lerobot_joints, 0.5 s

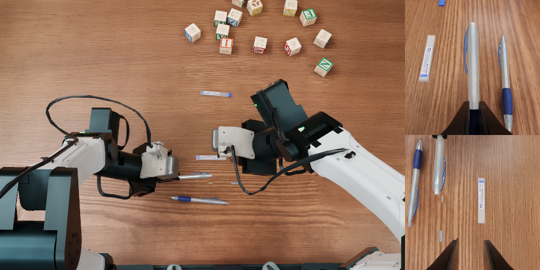R joints 32 89 54 -35 -23 -55, 250 -22 105, 7 49 -87, 100 -2 7, 22. L joints -3 97 38 -34 53 90, 218 110 51, -6 -80 -59, -100 2 6, 10. Camera 30 54 898, 32 -1 -95, -1 -100 0
{"right_j1.pos": 31.8, "right_j2.pos": 88.6, "right_j3.pos": 54.0, "right_j4.pos": -34.5, "right_j5.pos": -23.4, "right_j6.pos": -54.7, "right_grip.pos": 23, "left_j1.pos": -2.6, "left_j2.pos": 97.3, "left_j3.pos": 38.3, "left_j4.pos": -34.5, "left_j5.pos": 53.4, "left_j6.pos": 90.2, "left_grip.pos": 11}

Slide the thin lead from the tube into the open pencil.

{"right_j1.pos": 30.9, "right_j2.pos": 103.0, "right_j3.pos": 28.4, "right_j4.pos": 23.3, "right_j5.pos": -47.0, "right_j6.pos": -42.7, "right_grip.pos": 24, "left_j1.pos": -1.7, "left_j2.pos": 94.6, "left_j3.pos": 35.1, "left_j4.pos": -31.5, "left_j5.pos": 38.4, "left_j6.pos": 90.4, "left_grip.pos": 7}
